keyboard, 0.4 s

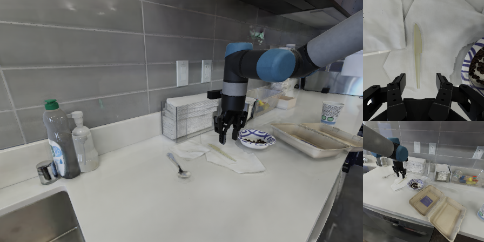R 167 272 555, 0 100 0, 86 0 52, 51. Camera 341, 0 35 94, 100 0 0

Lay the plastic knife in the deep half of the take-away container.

> f2 x1
